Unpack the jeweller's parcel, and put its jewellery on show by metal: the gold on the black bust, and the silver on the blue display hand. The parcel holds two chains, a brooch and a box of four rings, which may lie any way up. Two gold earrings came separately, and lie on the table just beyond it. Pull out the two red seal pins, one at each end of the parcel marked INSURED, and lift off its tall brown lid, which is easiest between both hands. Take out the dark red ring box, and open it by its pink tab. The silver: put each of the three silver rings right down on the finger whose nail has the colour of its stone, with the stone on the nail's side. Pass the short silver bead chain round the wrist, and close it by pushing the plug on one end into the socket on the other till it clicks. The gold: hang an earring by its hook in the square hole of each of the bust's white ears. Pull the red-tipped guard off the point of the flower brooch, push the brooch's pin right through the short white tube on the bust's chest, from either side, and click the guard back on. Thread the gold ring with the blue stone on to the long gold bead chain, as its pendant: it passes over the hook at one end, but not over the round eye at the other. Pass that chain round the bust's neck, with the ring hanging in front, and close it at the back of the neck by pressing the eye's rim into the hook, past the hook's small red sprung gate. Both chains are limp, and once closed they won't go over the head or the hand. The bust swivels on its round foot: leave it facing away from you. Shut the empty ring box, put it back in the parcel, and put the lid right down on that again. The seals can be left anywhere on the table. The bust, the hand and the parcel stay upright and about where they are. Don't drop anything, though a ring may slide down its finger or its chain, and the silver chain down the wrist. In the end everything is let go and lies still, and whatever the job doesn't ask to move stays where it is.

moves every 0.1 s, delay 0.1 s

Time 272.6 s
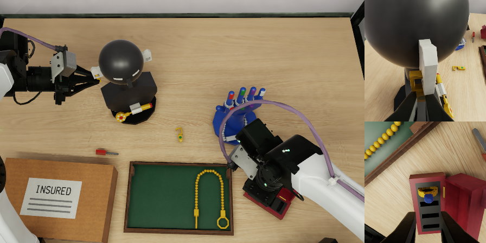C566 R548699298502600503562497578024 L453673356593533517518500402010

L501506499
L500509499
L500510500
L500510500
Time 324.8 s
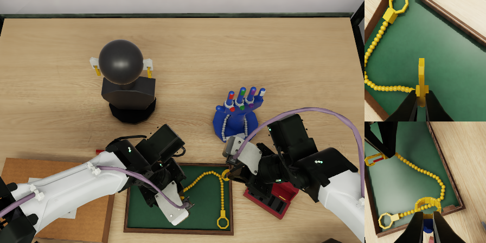C566 R529687303436576510531513594010 L500702293549586483427529439010

R466473505512486532490 L512474511483483475491
R466474504511486532490 L511473511483484475490
R467474504511486532490 L512471512484484475490
R469473504511486532490 L512470514484484475490
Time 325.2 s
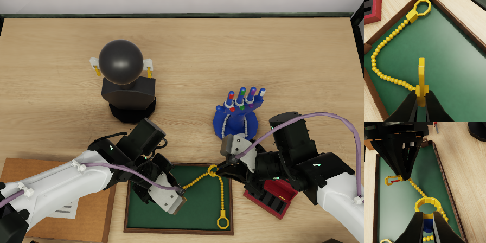C566 R521683304419557508518512598010 L499701295564575481444528422010

R470471504510486533490 L511469514485484474490
R471469504511486533490 L510469515485484474490
R470467503511486532490 L509468515486485474490
R470466501512486532490 L509466517486485474490
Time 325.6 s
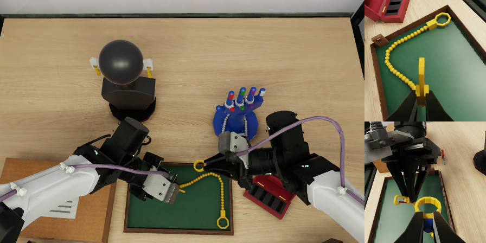C566 R514681307407535504508510599010 L498699297577562485464522409010

R469468498511488526490 L509466517488487476490
R470471494510489520490 L509466516490489478490
R473474492509492515490 L509467514493492480490
R479477492507494511490 L508468512496494482490
